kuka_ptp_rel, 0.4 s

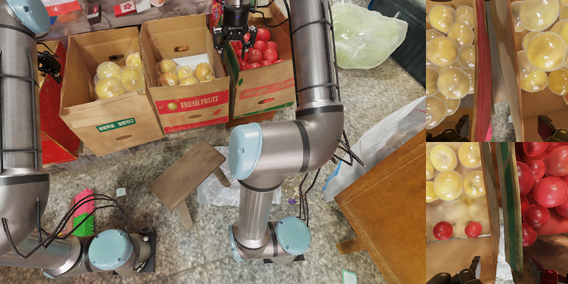R joints 91 -73 42 -54 -88 180, 536 -141 297, -10 3 -99, 2 -100 -3, 66. L joints 93 -89 64 -66 -89 -179, 457 465 301, 3 2 -100, 5 -100 -2, 88. Camera -107 -39 795, 52 -2 -85, -7 -100 -2

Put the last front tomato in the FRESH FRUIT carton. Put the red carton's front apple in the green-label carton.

R: PTP_REL {A1 -4.06, A2 -0.60, A3 0.72, A4 1.05, A5 3.68, A6 -3.08}
R: GRIP(66.2)
L: PTP_REL {A1 3.21, A2 0.79, A3 -0.87, A4 0.41, A5 -0.56, A6 3.25}
